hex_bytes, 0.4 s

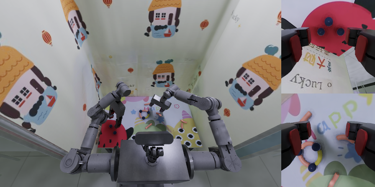R 173 1091 719, -6 93 35, 87 22 -45, 106. L -260 1043 522, -24 95 -19, 57 -2 -82, 106. Camera 1162, 0 76 65, 100 0 0

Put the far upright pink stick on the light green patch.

8F26188908C29A535000D800800800800800800006
